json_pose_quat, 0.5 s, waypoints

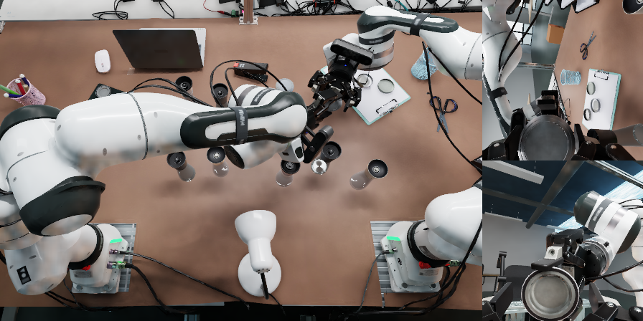R 355 -212 339, -85 39 35, 44 90 5, 89. L 356 -222 334, 54 -78 -32, -26 21 -94, 63. Camera -44 18 1044, 32 2 -95, -1 -100 -2
{"right": {"position": [0.355, -0.212, 0.339], "rotation": [0.797, -0.107, -0.560, -0.199], "gripper": 0.089}, "left": {"position": [0.356, -0.222, 0.334], "rotation": [0.150, -0.279, 0.762, -0.565], "gripper": 0.063}}

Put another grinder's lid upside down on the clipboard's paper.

{"right": {"position": [0.353, -0.211, 0.337], "rotation": [0.786, -0.110, -0.570, -0.213], "gripper": 0.046}, "left": {"rotation": [0.150, -0.279, 0.762, -0.564], "gripper": 0.023}}
